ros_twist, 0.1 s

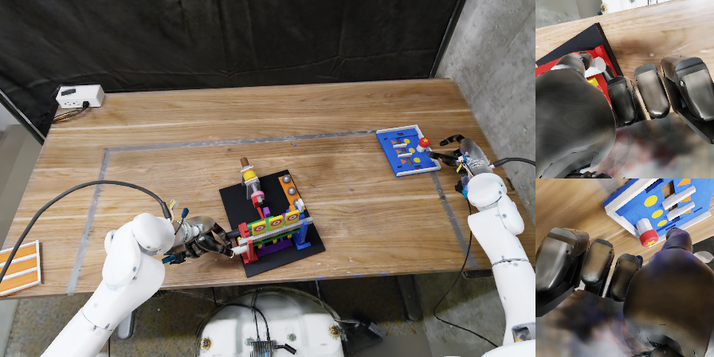R 614 -525 81, 61 38 -70, -51 86 2, 48, tips -22 -137 241, -21 -196 242, 3 -143 142, 23 -147 143, 40 -148 124. L 356 93 75, -42 -59 -69, 71 26 -66, 15, tips -40 154 229, -41 178 229, -19 151 138, 1 153 133, 18 163 120. Camera 34 36 875, 55 -5 -83, -10 -100 0

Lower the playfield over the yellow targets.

right_twist: {linear: {x: 0.023, y: -0.019, z: -0.006}, angular: {x: -0.01, y: 0.01, z: -0.04}}
right_gripper: {position: 0.051}
right_thumb: {thumb_x: 0.000, thumb_y: 0.000, thumb_z: 0.000}
right_index: {index_x: 0.000, index_y: 0.000, index_z: 0.000}
right_middle: {middle_x: 0.000, middle_y: 0.000, middle_z: 0.000}
right_ring: {ring_x: 0.000, ring_y: 0.000, ring_z: 0.000}
right_little: {little_x: 0.000, little_y: 0.000, little_z: 0.000}
left_twist: {linear: {x: 0.000, y: 0.000, z: 0.000}, angular: {x: 0.00, y: 0.00, z: 0.00}}
left_gripper: {position: 0.000}
left_thumb: {thumb_x: 0.000, thumb_y: 0.000, thumb_z: 0.000}
left_index: {index_x: 0.000, index_y: 0.000, index_z: 0.000}
left_middle: {middle_x: 0.000, middle_y: 0.000, middle_z: 0.000}
left_ring: {ring_x: 0.000, ring_y: 0.000, ring_z: 0.000}
left_little: {little_x: 0.000, little_y: 0.000, little_z: 0.000}
